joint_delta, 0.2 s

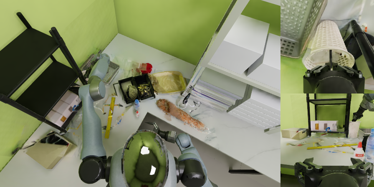R joints -89 59 23 113 13 7 -53, 266 -13 70, 29 93 -20, 95 -30 0, 103. L joints 142 81 -42 -33 -35 15 72, 657 470 135, -4 69 -73, -100 0 5, 7. Camera -4 18 1211, 44 -1 -90, 1 -100 1

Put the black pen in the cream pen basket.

L513500495511501503495519
